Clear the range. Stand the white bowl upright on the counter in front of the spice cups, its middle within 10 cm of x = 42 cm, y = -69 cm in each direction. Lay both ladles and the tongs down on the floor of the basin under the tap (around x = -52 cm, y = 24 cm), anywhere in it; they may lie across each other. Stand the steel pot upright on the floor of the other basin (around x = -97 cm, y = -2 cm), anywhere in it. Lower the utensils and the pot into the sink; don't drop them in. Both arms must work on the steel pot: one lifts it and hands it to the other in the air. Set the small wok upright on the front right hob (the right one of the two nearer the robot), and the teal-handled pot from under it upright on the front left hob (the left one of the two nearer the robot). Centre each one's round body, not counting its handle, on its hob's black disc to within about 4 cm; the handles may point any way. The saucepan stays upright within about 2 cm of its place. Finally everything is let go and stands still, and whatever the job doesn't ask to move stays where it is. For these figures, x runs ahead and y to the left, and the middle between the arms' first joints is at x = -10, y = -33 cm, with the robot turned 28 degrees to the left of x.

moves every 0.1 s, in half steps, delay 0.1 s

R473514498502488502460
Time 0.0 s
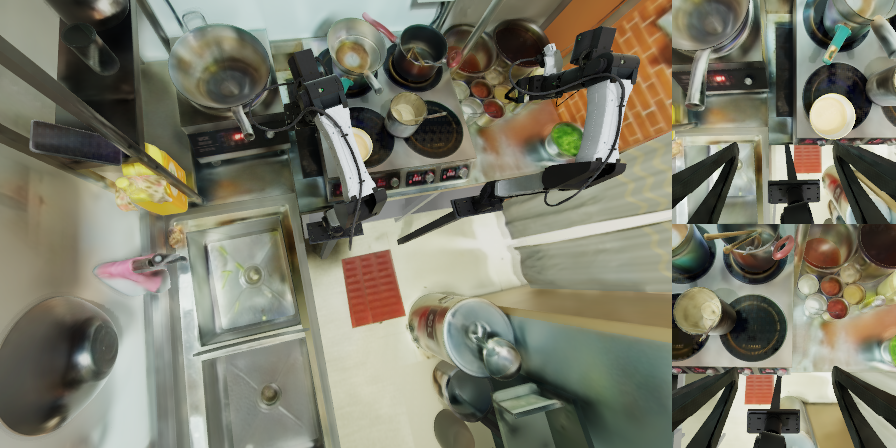C575 R666662406491587548598499521098 L499666373494589544598497520098

R447530498502474502460
R435532498505470503472
R425526502511464504491
R424522504515462506495
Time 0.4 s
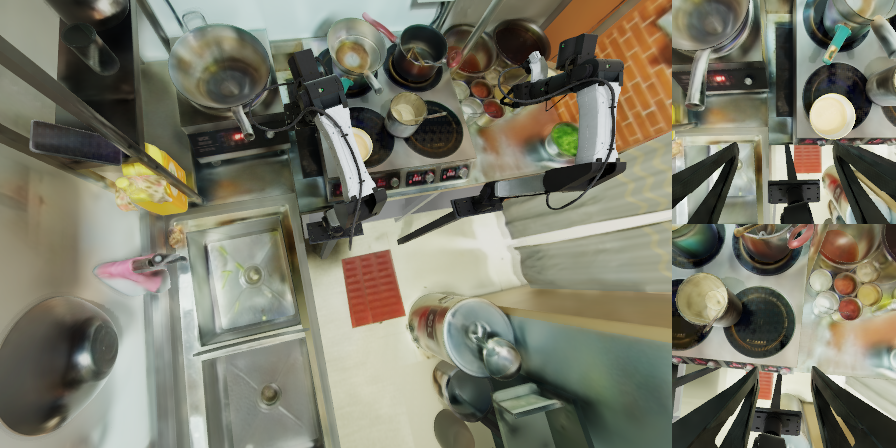C575 R659668405486589544595500531053 L499666373494589544598497520098

R428518503515464506500
R424518506515464506500
R420520509515462508500
R420522507513464508500
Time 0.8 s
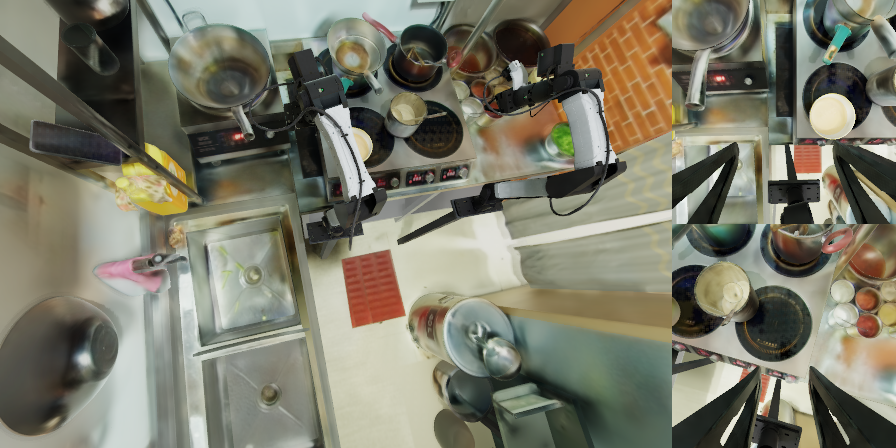C575 R648674404477587543588500547050 L499666373494589544598497520098

R418522507513464508500
R416520507514464510500
R418522507514464510500
R440512507511474508500
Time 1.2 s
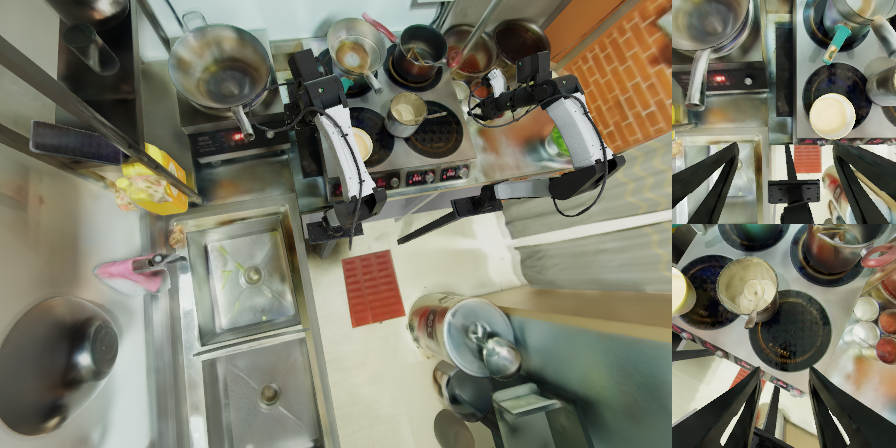C575 R636680403467586540578501563050 L499666373494589544598497520098

R447510508511478508500
R453508509509480507500
R452514506507480507500
R456512505505482505500
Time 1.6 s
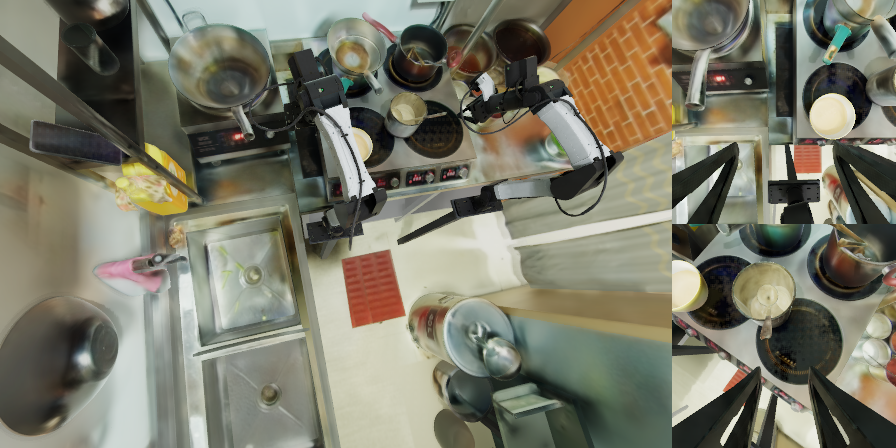C575 R629684403461583539570500571050 L499666373494589544598497520098

R462508504505484505500
R466506503505486505500
R470506503505486505500
R472508500503486504500
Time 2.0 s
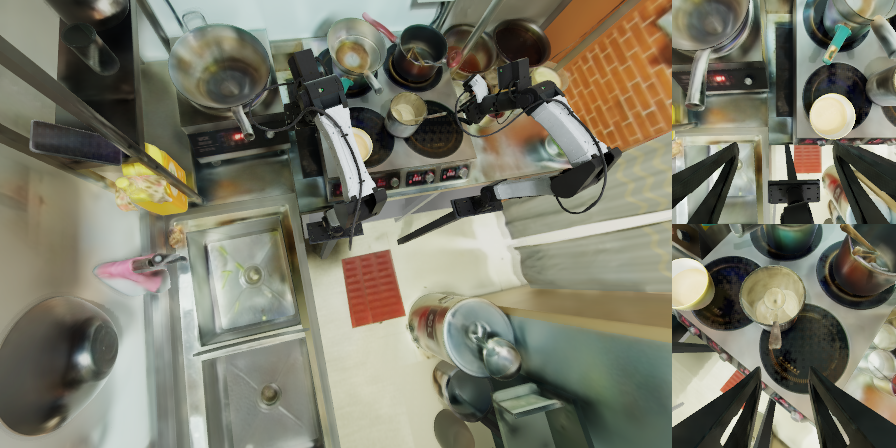C575 R625685403458582538566499575050 L499666373494589544598497520098

R472508500503488504500
R474506500503488504500
R480504499503490504500
R484500501503492504500
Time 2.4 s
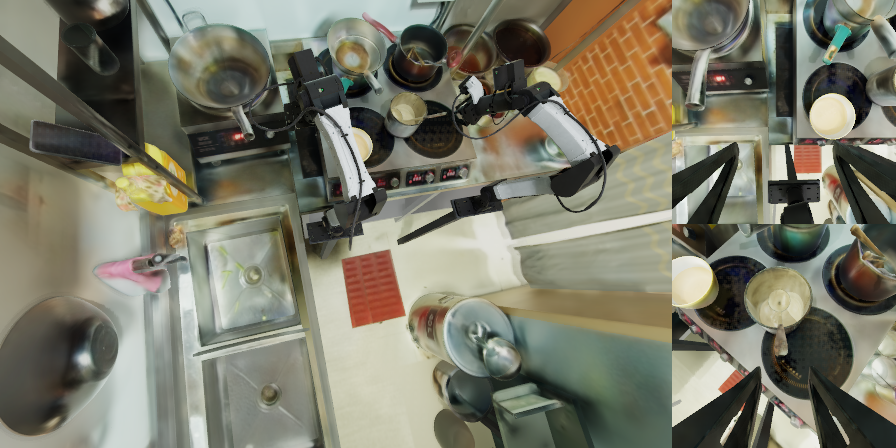C575 R622687403456582537563499577050 L499666373494589544598497520098

R488500500501494504500
R488500500500494502500
R490502500
R490502500
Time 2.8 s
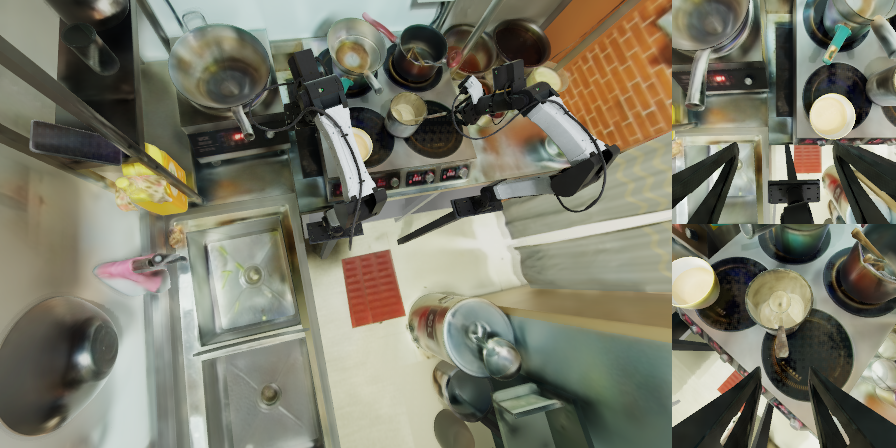C575 R622687404455582537563499578050 L499666373494589544598497520098

R492498499
R494498499
R496498499
hold
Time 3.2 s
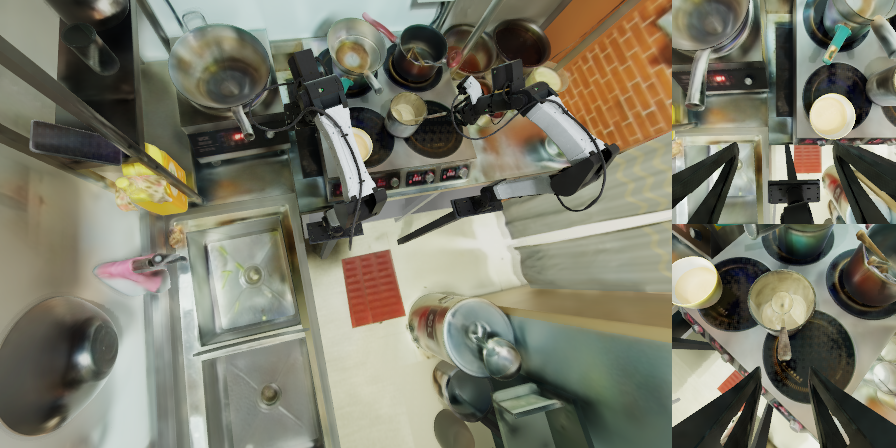C575 R621687403454581536561499579050 L499666373494589544598497520098

hold
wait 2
R487518510
R478532516
R473542520
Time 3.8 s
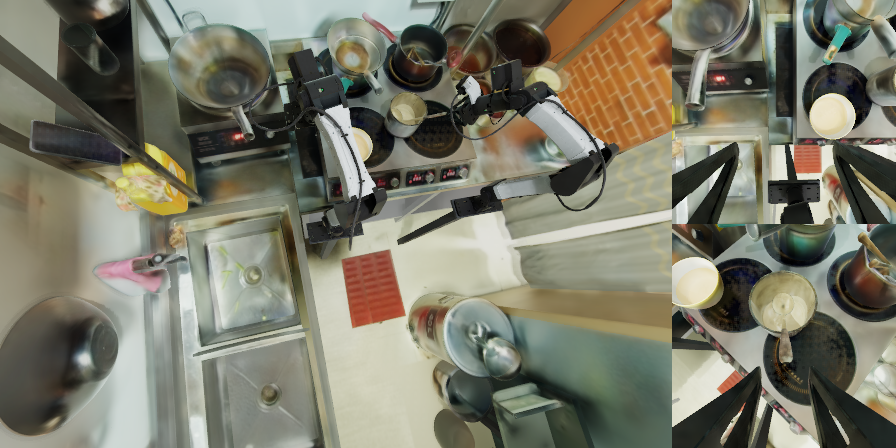C575 R620688404453581536560499580050 L499666373494589544598497520098

R479540520500502500500
R483526523
R489518520504506501500
R493514517502506502500
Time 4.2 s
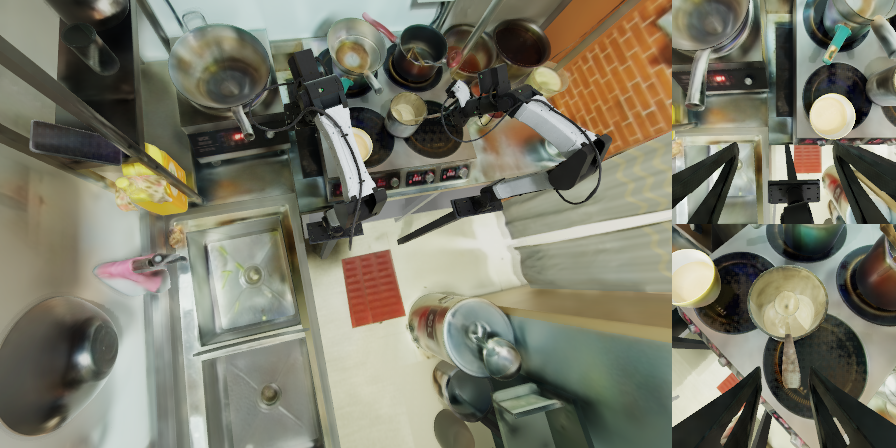C575 R616694406453582534558500581050 L499666373494589544598497520098

R496514513
R496516513
R496518511
R496520511
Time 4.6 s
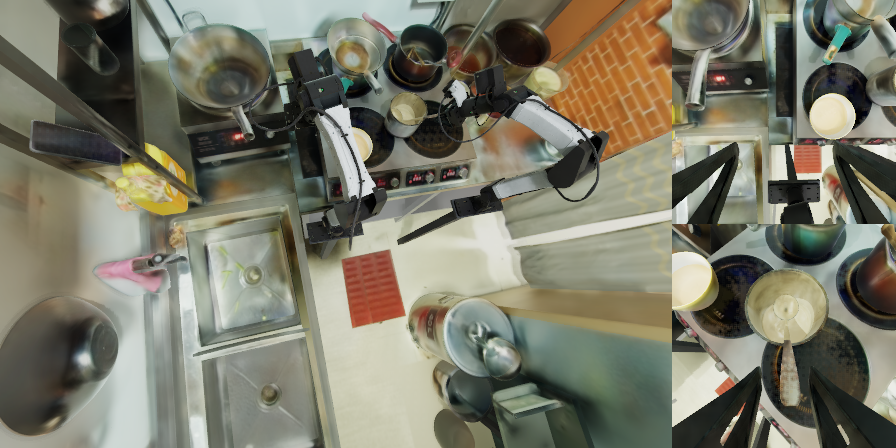C575 R614696407452581534558500581050 L499666373494589544598497520098

R498518511
R501512508
R503506506
R505504505
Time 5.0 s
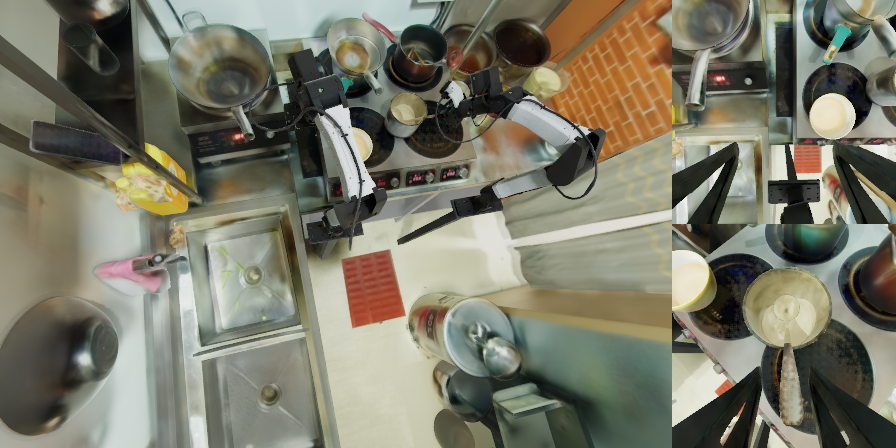C575 R613698408452581534558500581050 L499666373494589544598497520098

R505504503
R507504503
R505506503
R504504501
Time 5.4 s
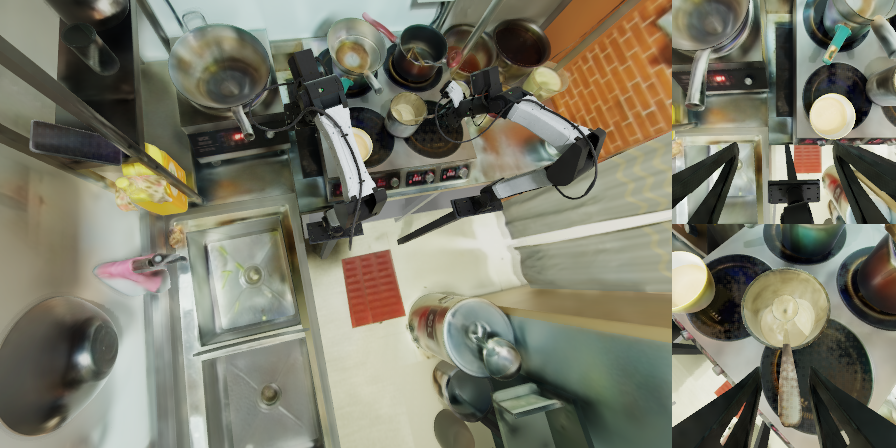C575 R613698408453581535559500580050 L499666373494589544598497520098

R502504502
hold
hold
hold
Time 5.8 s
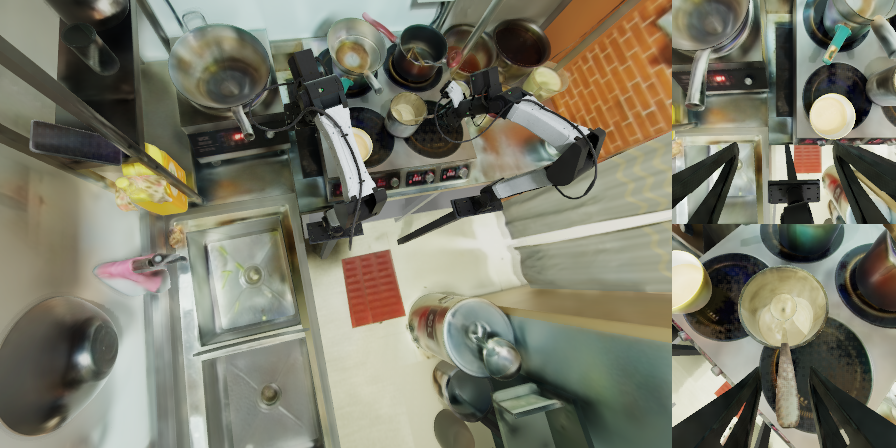C575 R614698409454581536561500580050 L499666373494589544598497520098

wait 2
R500500500500498500460
R500500500500498500460
R500500500500498500470
R500500498500500500484
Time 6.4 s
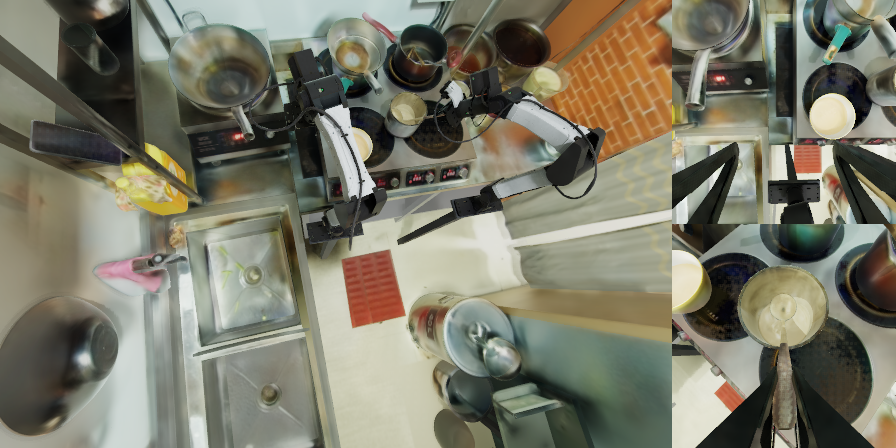C575 R613698409454581536561500580016 L499666373494589544598497520098

R500500498500500500485
R500500498500500500485
R509472493
R518444485
R522414482
R521392478
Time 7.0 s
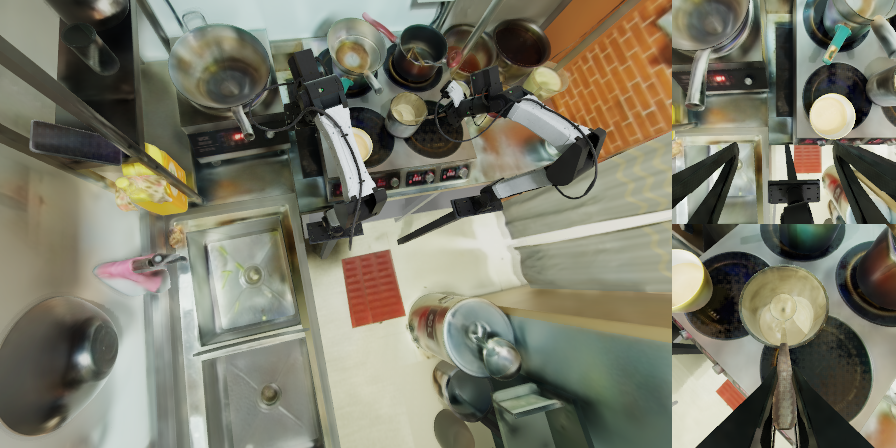C575 R614696407455583534560501580016 L499666373494589544598497520098

R518384483505498503490
R517386481505498503490
R517390477
R516394473502496502490
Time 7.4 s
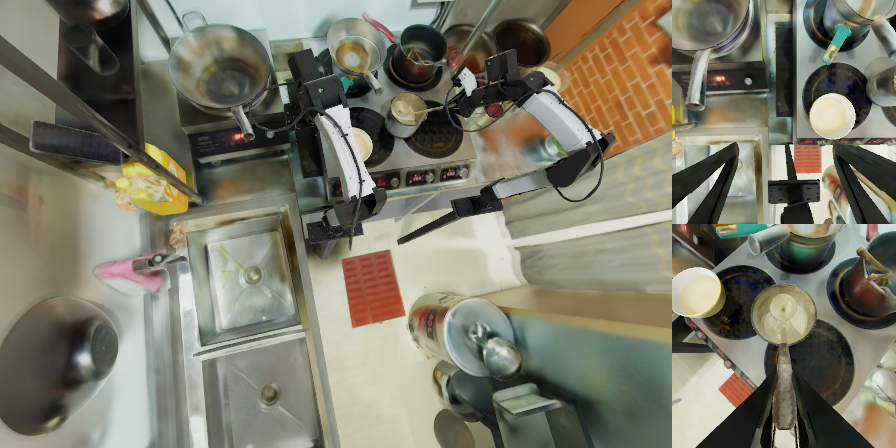C575 R615681407454582535560499580016 L499666373494589544598497520098

R505404457503486504490
R495418442502478502490
R488432435502472502490
R476438423505466503490
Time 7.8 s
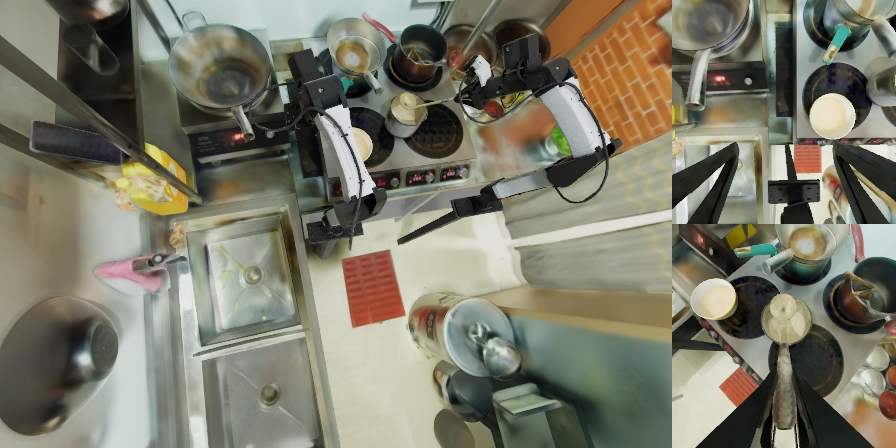C575 R616668403452581535557498582016 L499666373494589544598497520098

R465442417507460505490
R468450424507464507490
R462450427511464508490
R455450430514462510490
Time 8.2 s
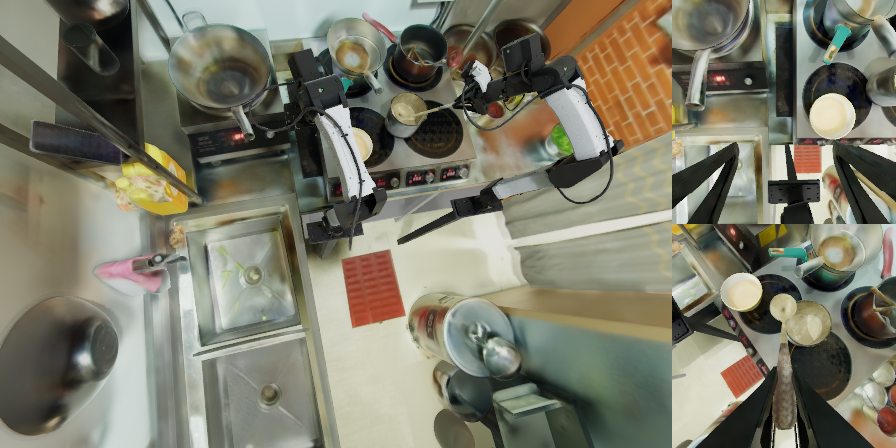C575 R610664393448581526541498591016 L499666373494589544598497520098

R456452438514466512490
R448454441512466514490
R443456444512464514490
R442454451514466514490
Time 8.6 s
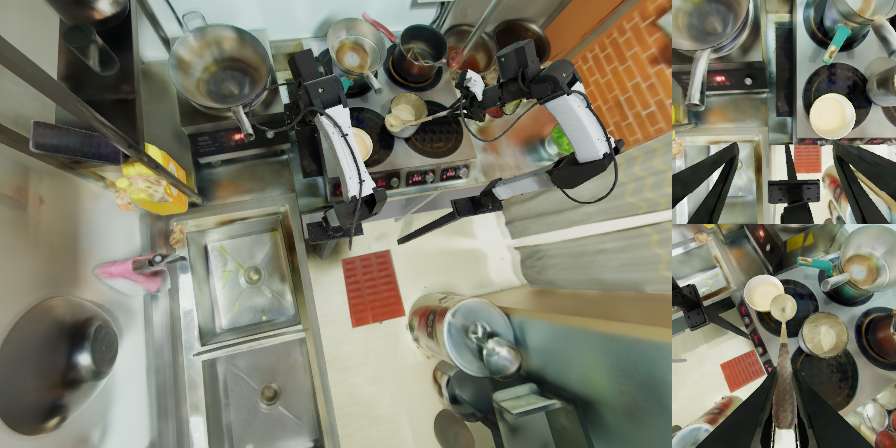C575 R603662383443580518525495597016 L499666373494589544598497520098

R432456456515466516490
R425464459513466516490
R427468463513468516490
R421466464513466516490
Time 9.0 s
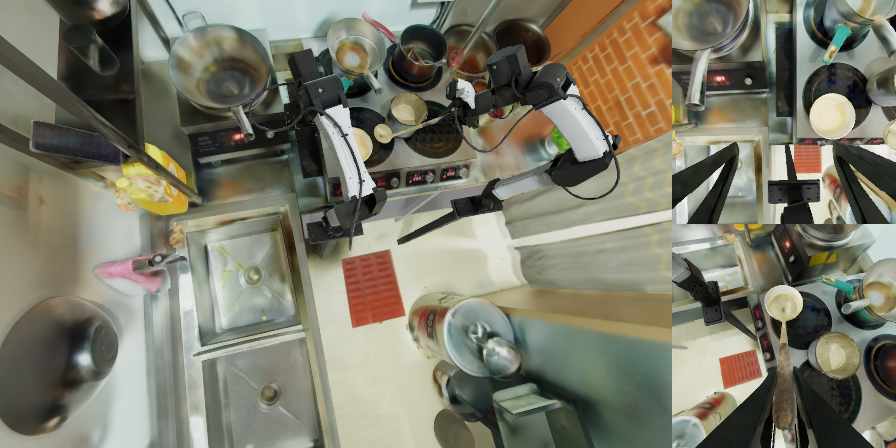C575 R594660375439578511507492599016 L499666373494589544598497520098

R417462464513466518490
R413460465513466520490
R412464465514466522490
R410464468514468522490
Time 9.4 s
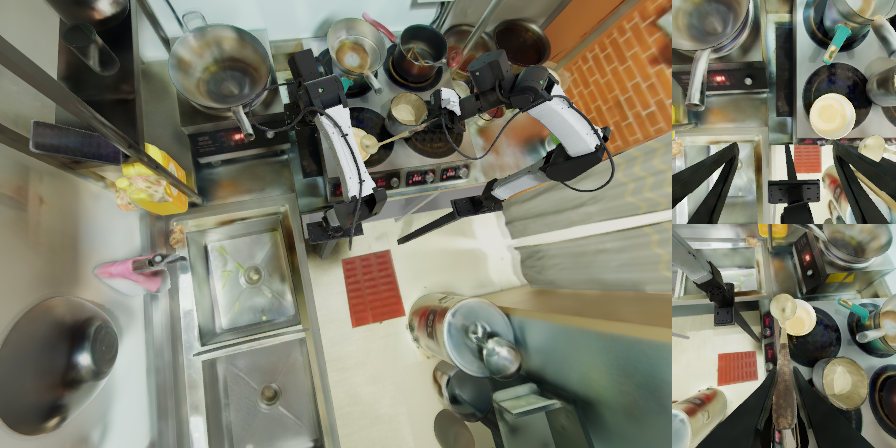C575 R582661369436577503491489599016 L499666373494589544598497520098

R406460468514468524490
R401456473514468526490
R401456475515470528490
R401456475515470528490
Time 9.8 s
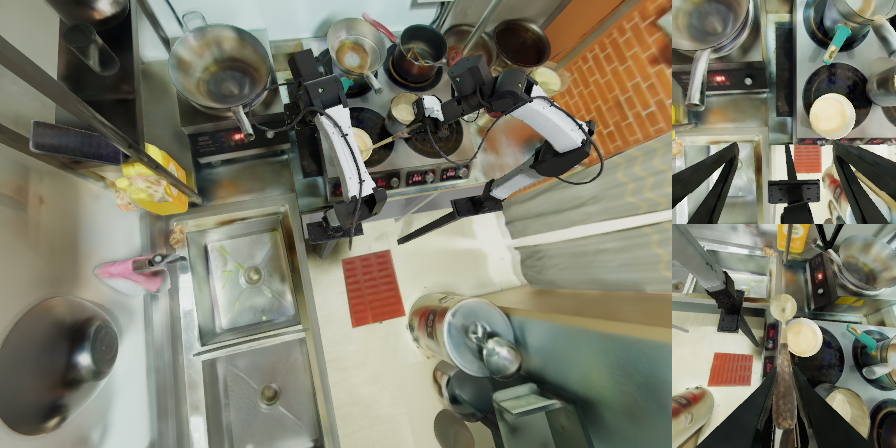C575 R569661365433574496477484596016 L499666373494589544598497520098

R399456477515472528490
R398456482513474530490
R398456484513476532490
R401462487513478530490 L500506498501492494460
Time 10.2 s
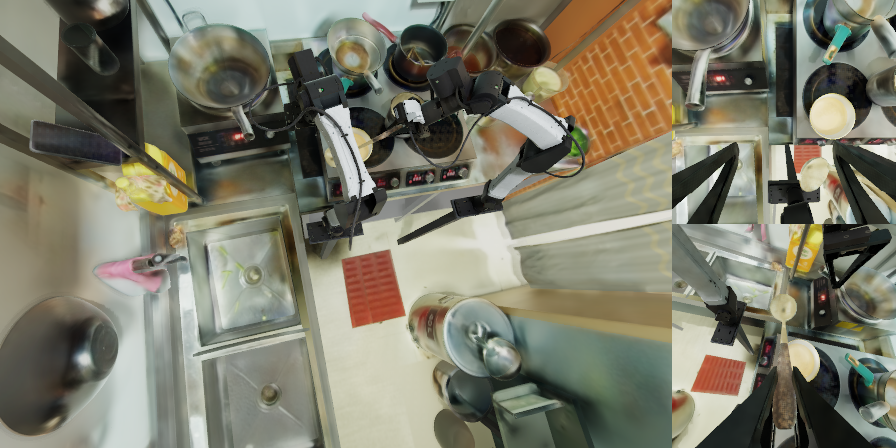C575 R554661362428569491467477591016 L499666373494589544598497520098

R399466490513478532490 L497512494502482488460
R399468492513478532490 L499518494501476484471
R404482497513480528490 L497516494505470481490
R405488501515480528490 L499510494509468480495
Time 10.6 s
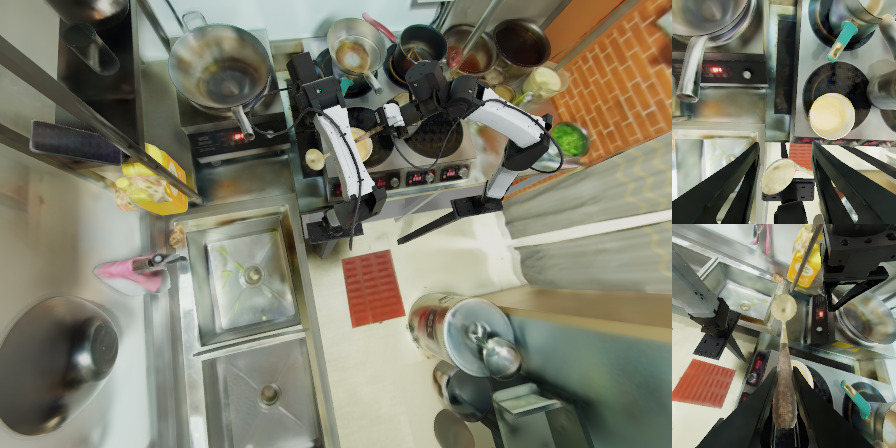C575 R538664362424563487460469586016 L498670372495591541595492529050

R411496502514480526490 L499508494509468480500
R420506507514482522490 L499508496509468480500
R427514510511484520490 L500508498509468480500
R433518511511484520490 L498510498509468480500
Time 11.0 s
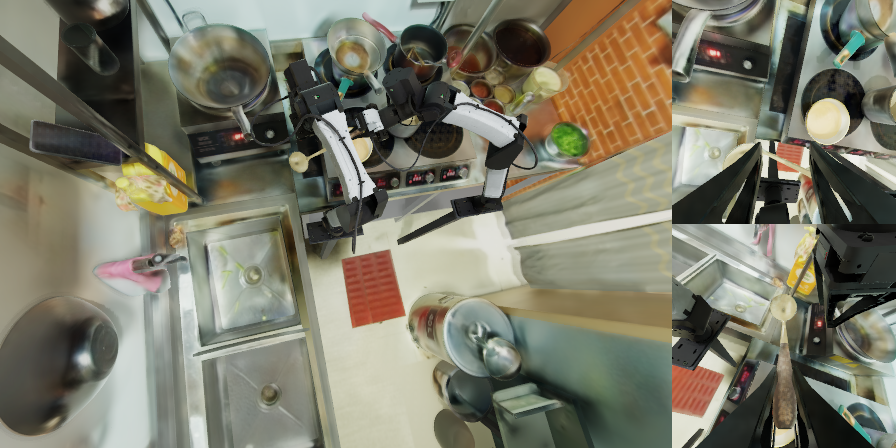C575 R528671363423561485456464582016 L498672371496591542590485541050

R439524514511486519490 L498508498509468480500
R442526519511486519490 L498508498509468480500
R445528521511488517490 L500508498509468478500
R445530523511488517490 L500508498509468478500
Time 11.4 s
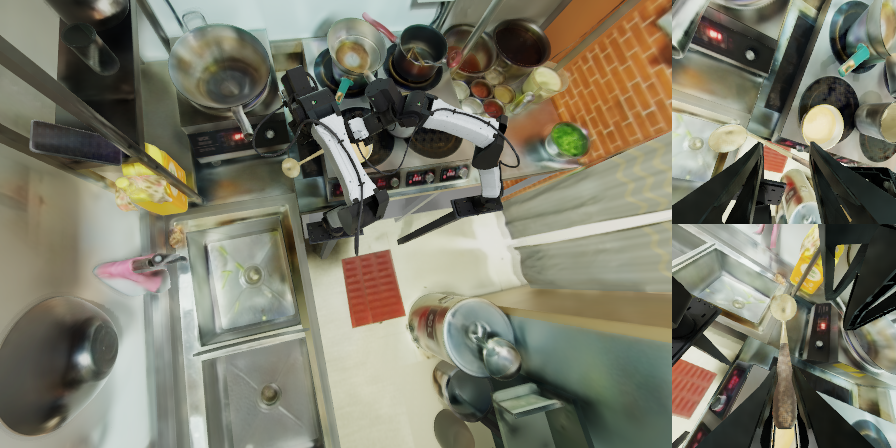C575 R520685365423562483451461578016 L497675369498591542579476556050

R445530525511488517490 L499508496509468478500
R448530529509490517490 L500508498509468480500
R461506524507492517490 L499510496508464476500
R474482516504494515490 L499512496510460474500
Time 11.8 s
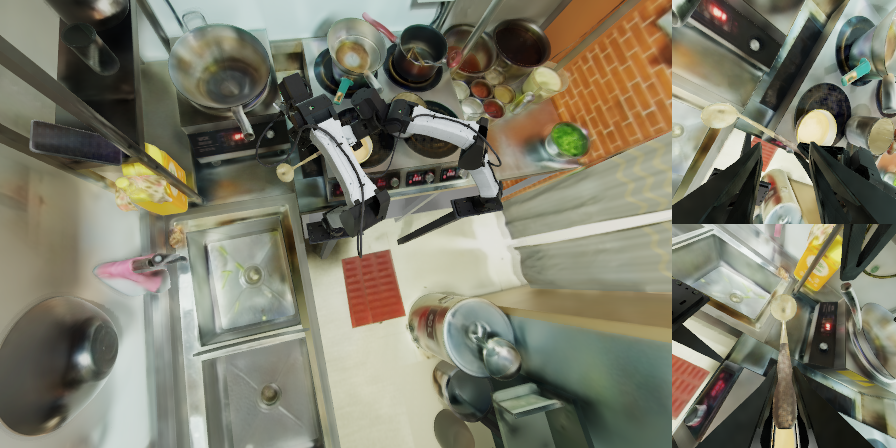C575 R514697368424563482448459575016 L497678368500590543566468567050

R481458509505496517490 L497514494510456472500
R485446504505496517490 L499516494510454472500
R486454504503496516490 L499514496509454470500
R488456504502496514490 L498514498509452470500
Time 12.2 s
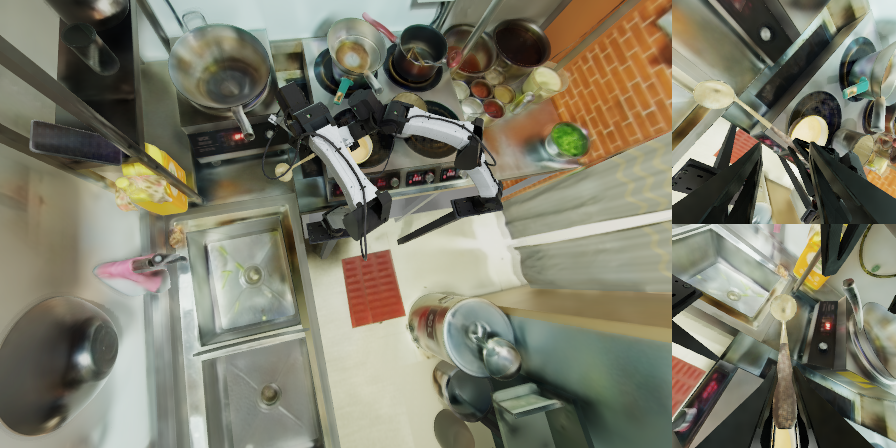C575 R513697369423562482448457574016 L496682366501589545545459579050

R490462504502496512490 L498514498509452470500
R494476503501498508490 L497516496509452470500
R498494502 L497516496509452470500
L497516496509452470500
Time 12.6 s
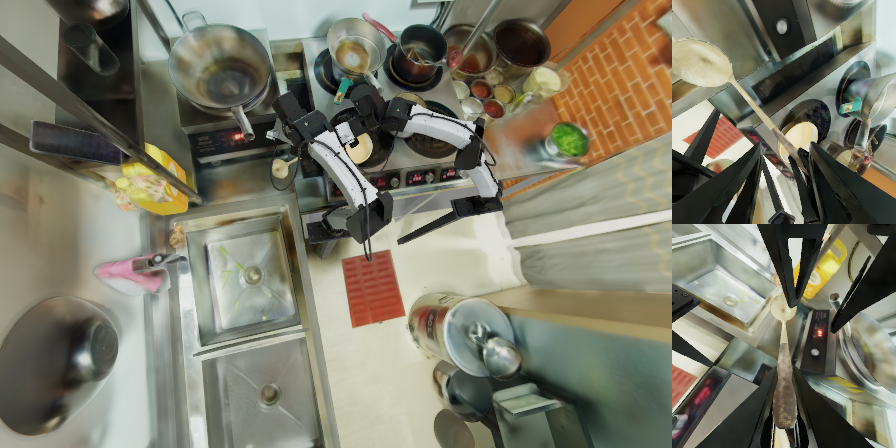C575 R511692369420558481450454573016 L496685365503589546523454586050

L497516496509454470500
R502504502 L495516497509454470500
R502504500 L495516495509452470500
R502504500 L497516496509452470500
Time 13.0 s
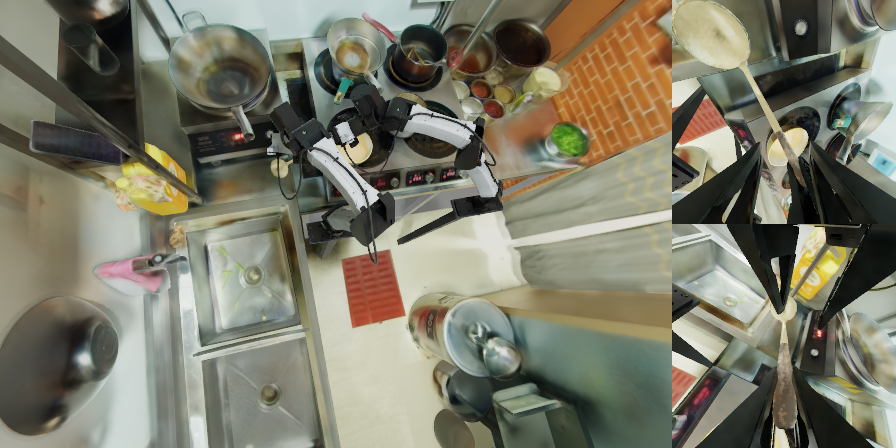C575 R511691369420557481450454573016 L495689364504587549495451587050

R502504500 L497516496510456472500
R502504500 L497514496508460474500
R502504500 L498510498509466478500
L498508498507470481500
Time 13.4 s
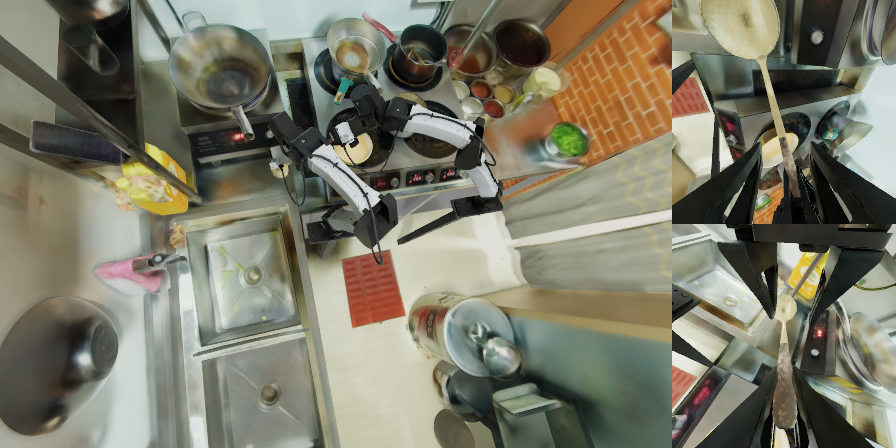C575 R511692369420558481450454573016 L494693362504586551469452582050

L498508498507472483500
L497510496507472483500
L500510498505476483500
L500504500504484489500
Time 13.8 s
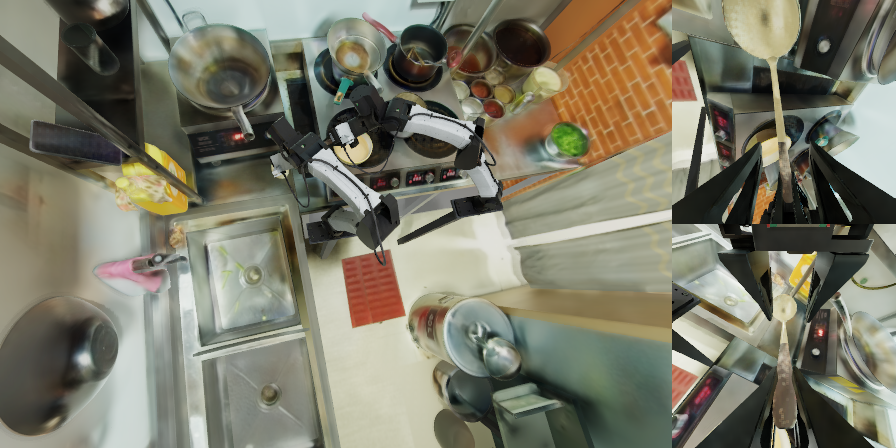C575 R511692369421558481449454573016 L494696361503585553454454576050

L502498502505490493500
L502498502503494495500
L504498499503496495500
hold
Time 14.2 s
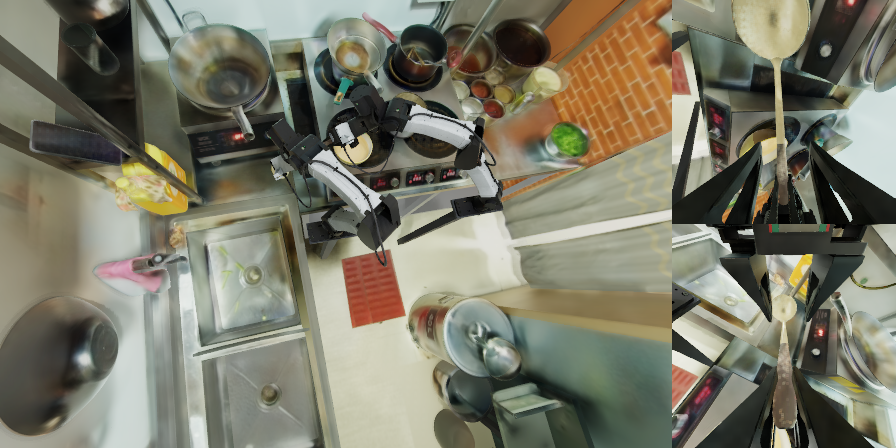C575 R511692369421558481449454573016 L494696362503584554451454574050

hold
hold
hold
hold
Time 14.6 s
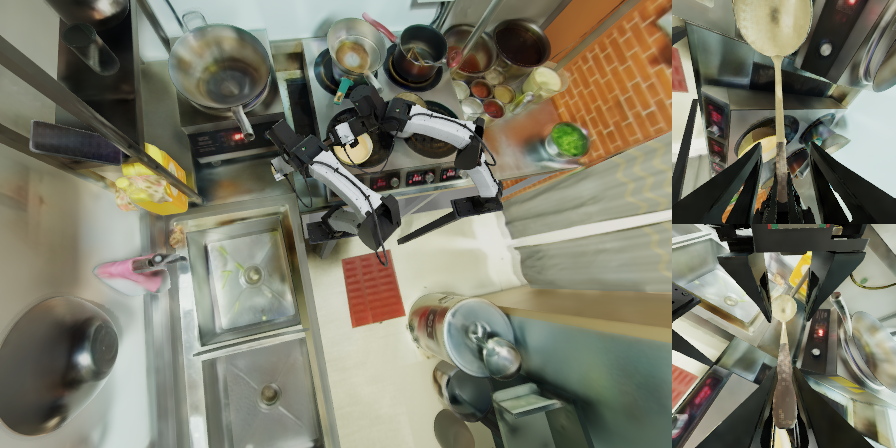C575 R511692369421558481449454573016 L494695362503583555449454573050

hold
hold
L499524506498502498500
L500542512
L501552516495502497500
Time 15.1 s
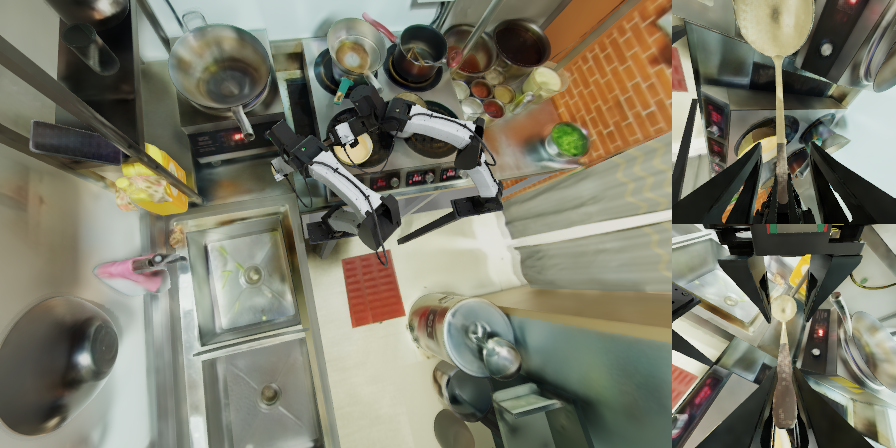C575 R511692369421558481449454573016 L494697362504584555449454573050

L498544523
L496532527
L494526525
L495518519
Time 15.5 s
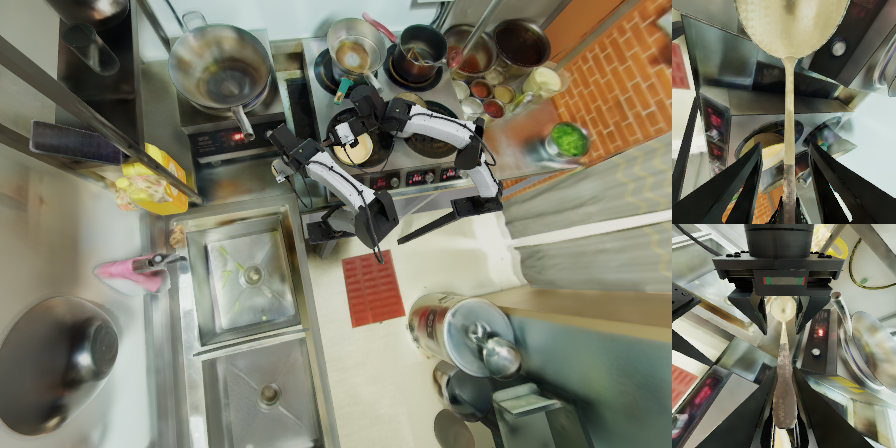C575 R511692369421558481449454573016 L495704364506584554448457574050

L494518515
L496518515
L496520513
L498522514
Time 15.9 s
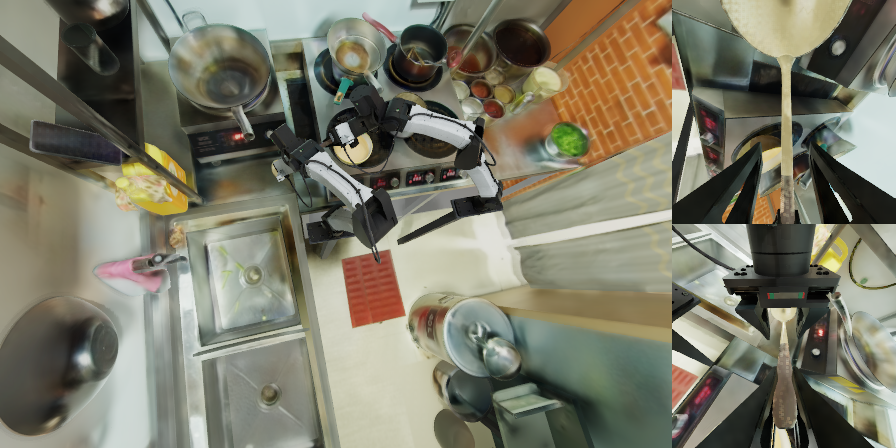C575 R511692369421558481449454573016 L494706366506583555448456573050

L496520513
L498516511
L497510507
L497508505494500503460
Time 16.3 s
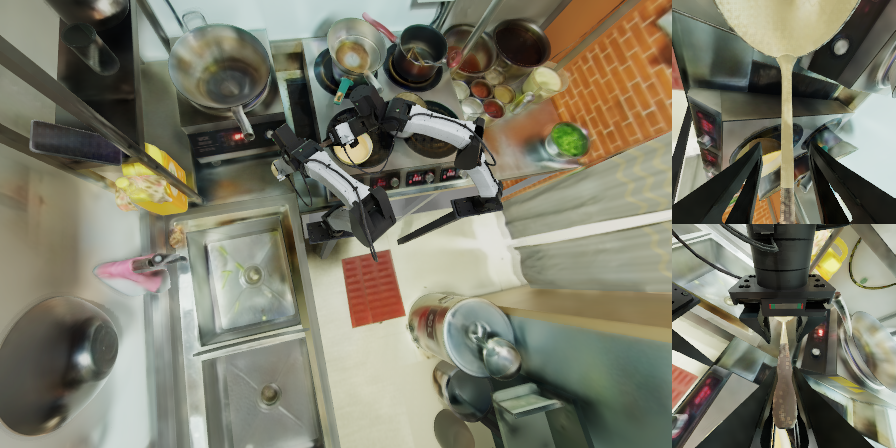C575 R511692369421558481449454573016 L494708367506583555448456573050

L498508502494500503460
L498508502494502503469
L500506500494502503488
L500506500496502503489
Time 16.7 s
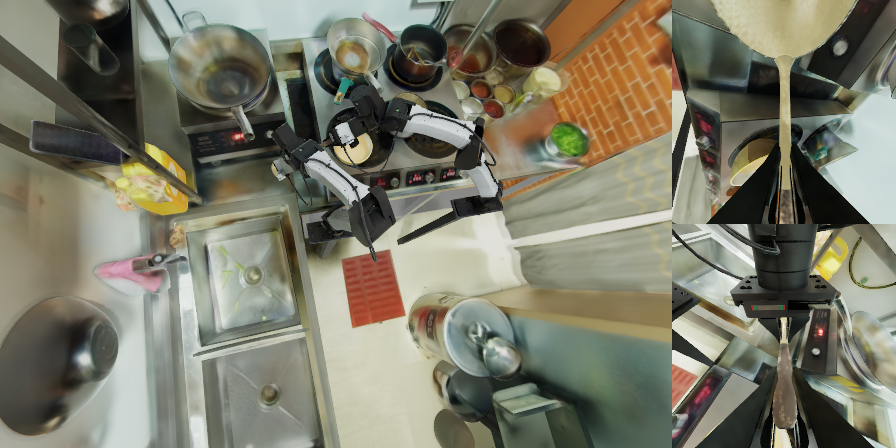C575 R511693369421558482450454573016 L494708367505584555448456573011

R500496498 L500504500496500503489
R498496498 L500502498496500503489
R498494498
R498494498
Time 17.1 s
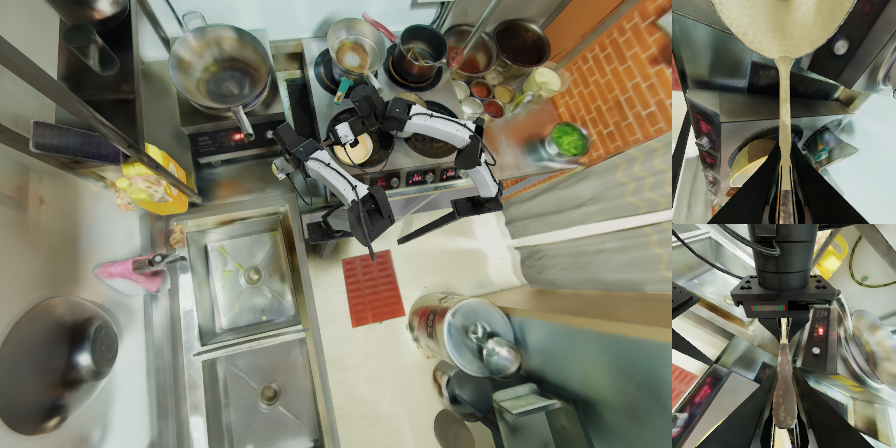C575 R512693370421558482450455574016 L494709368505584554448456573011

R498494498
R498494500
R498494500
R498494500
R498494498
R498494500
R498494500
R498496500
R498496498 L497504496
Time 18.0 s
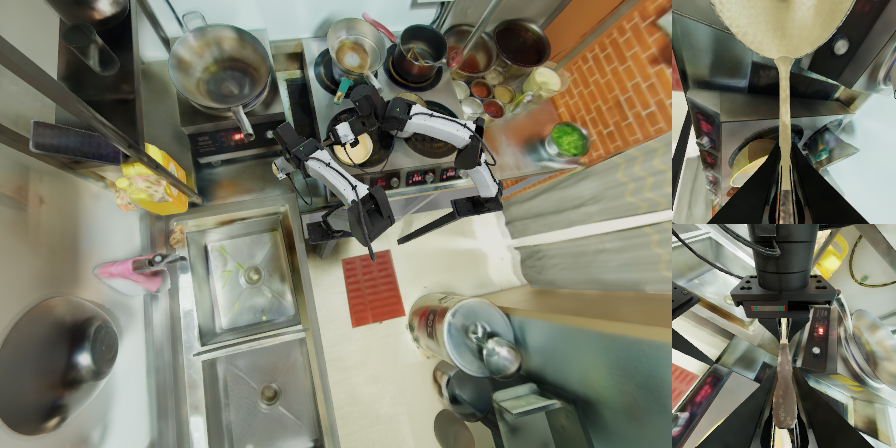C575 R512693370421559482450455574016 L494708368505584554449456574011

L498504498
L498504498
L498504498
L498504498
L498504498
L498504498
L498504498
R498498500500500502535
R498498500500500502535
R500500500500500500526
R508516499497500492500 L507490507507502495490
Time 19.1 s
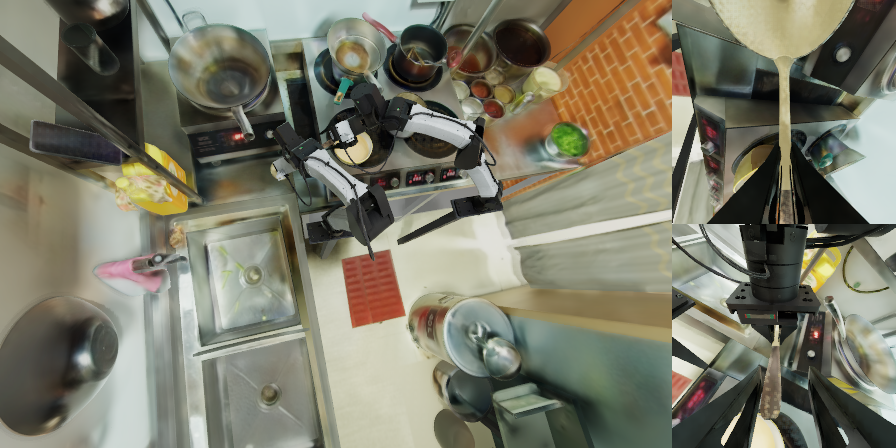C575 R510689370418554482452451573050 L493711366502587549450458576011

R512524498496500490500 L508486511509502494490
R512526498496500488500 L510486511509502494490
R537512502496500488500 L508486511509502494490
R560492507496500490500 L506488509508500497490
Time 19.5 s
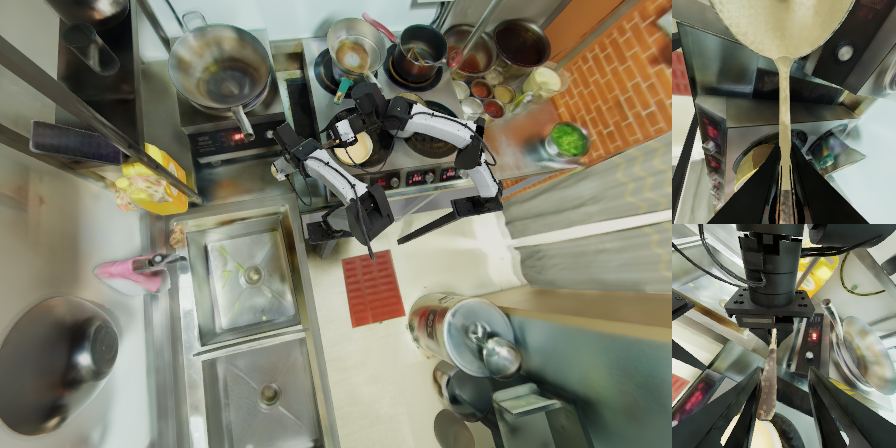C575 R510689370418555482451452573050 L494710366504586550450458576011

R560480511497500494500 L503488506506500499490
R563462526498508498500 L499490504
R565466538498512498500 L499494504
R558492533495512495500 L496496503
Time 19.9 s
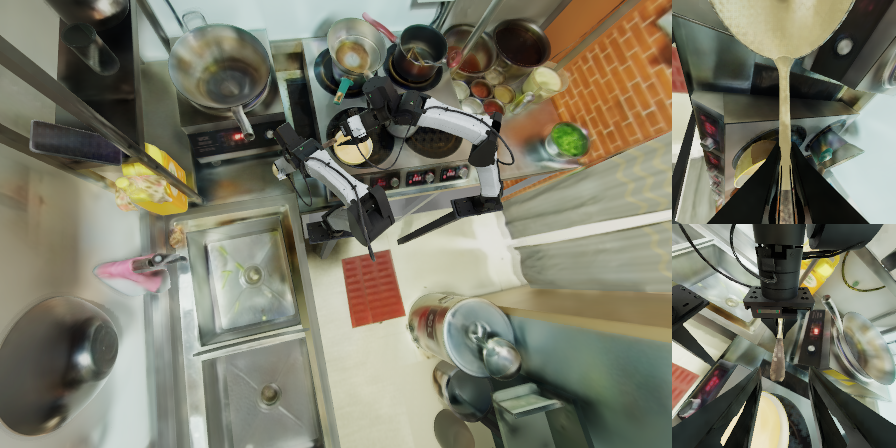C575 R522683372420557483451454574050 L495709367506585552450457575011

R547506539493520495490 L481512481498488500490
R539520544491526493490 L463526459494478503490
R540526550489532492495 L452540441492470503490
R525520545491528495500 L466536453492480503490
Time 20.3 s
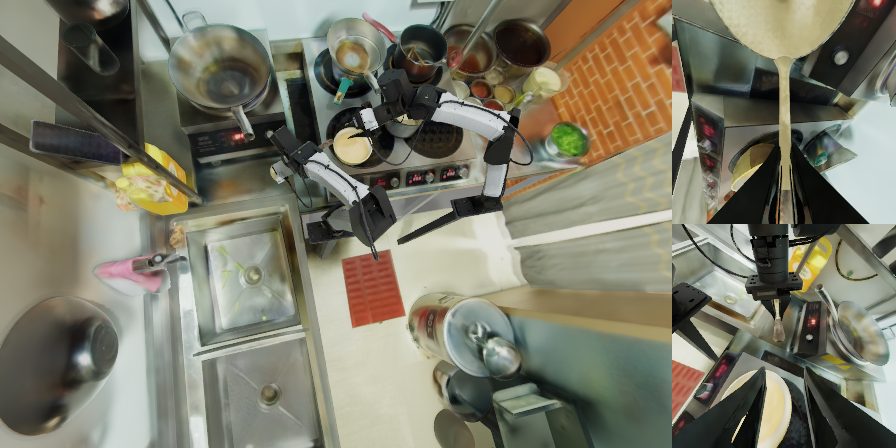C575 R529682376420558487456457578041 L491711364502585553444457571011

R528512550491532497500 L464538451490480504490
R531510554491534497500 L457538448489478506490
R540514559489538496500 L449548433487472506490
R528510550493532495500 L466536449489482506490
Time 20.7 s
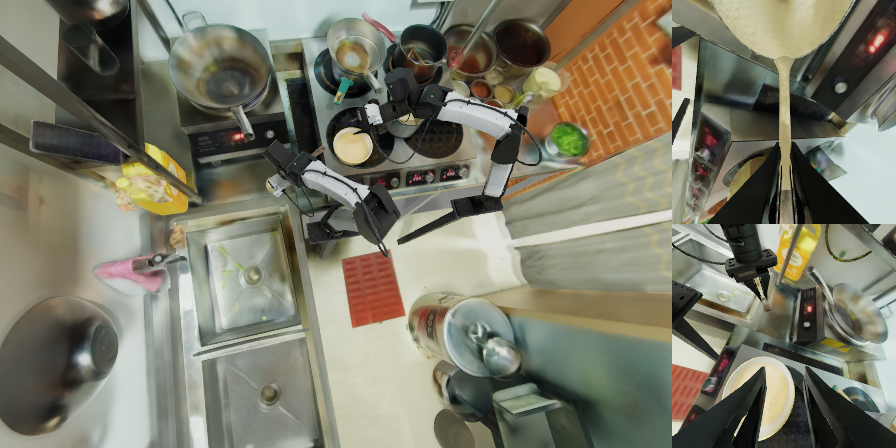C575 R534683381420560494465461585041 L486716356495587550434460564011

R529512552491532495500 L466536449489482508490
R530516552491534495500 L459538446489480508490
R542520558489538494500 L449546431487474506490
R534518549491532495500 L463538447487482506490
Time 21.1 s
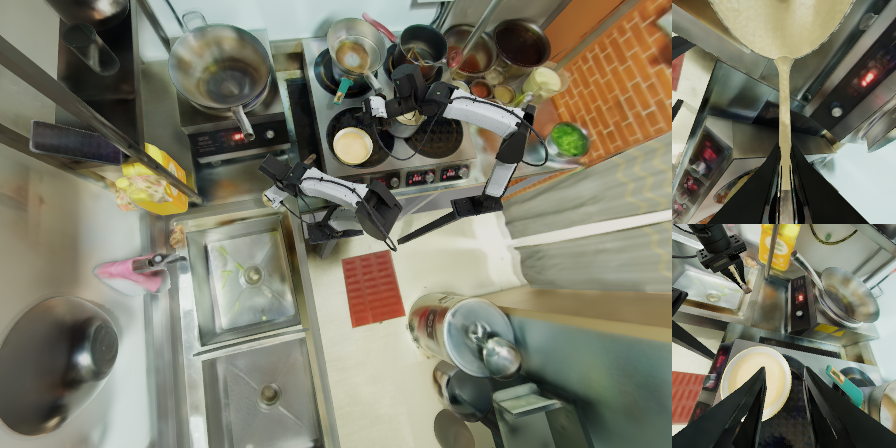C575 R538683387421561503476465591041 L480721348488588546426461555011

R532514552493534497500 L464540449486484504490
R534516551491534497500 L463544443486482504490
R541518556491538495500 L452552429484476503490
R534514549493532497500 L467544444486484500490
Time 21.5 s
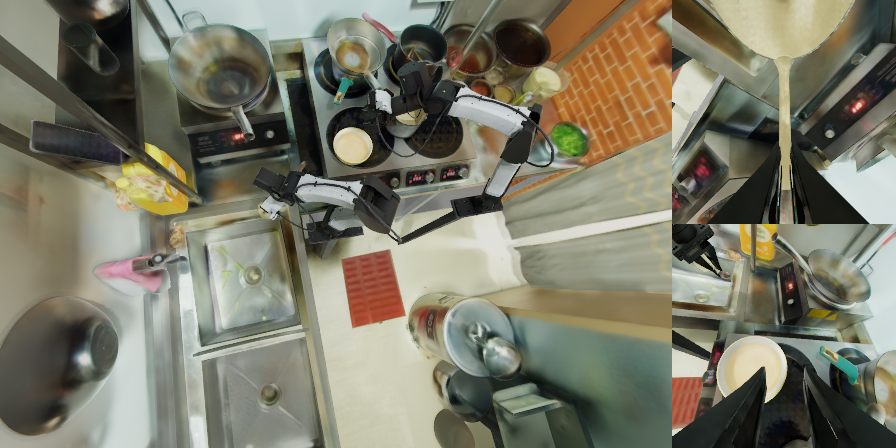C575 R543684393423563511488469594041 L473725340481589541420462547011

R534514551493534497500 L465542447486484502490
R536516551491536497500 L462542441486482502490
R544518558489540498500 L456550428484478501490
R536518551493534497500 L469542444486484500490
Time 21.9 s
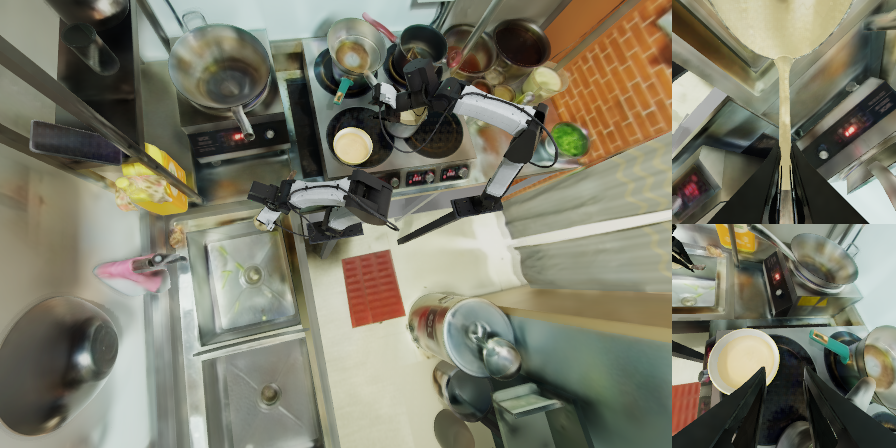C575 R548684399426564519501472596041 L467730332476591535415464538011

R536516551494534499500 L467542444486486500490
R538516551494536499500 L464542439486484500490
R545518556492538499500 L456550426484478499490
R536514549494532499500 L467538443486484500490
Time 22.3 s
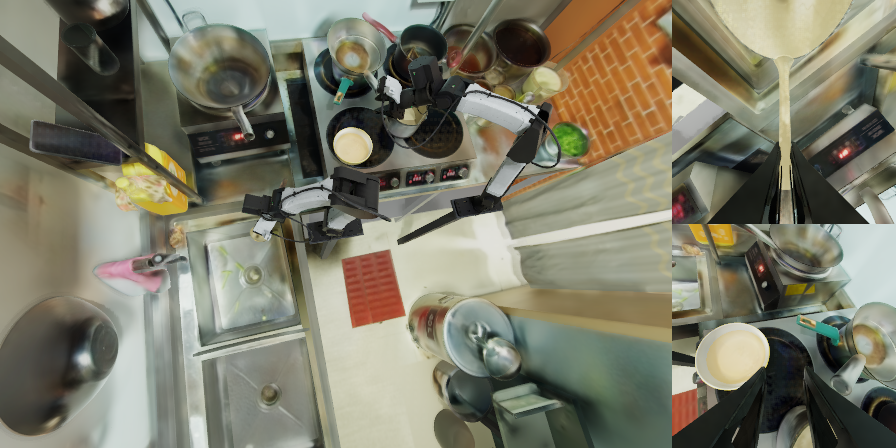C575 R554685405429565527514475596041 L461736323474592528411466529011

R538514551494534501500 L461532443484486503490
R538516551494536501500 L454532438484484503490
R545516556492540501500 L446540426484478501490
R536514547494534501500 L456530440486484500490
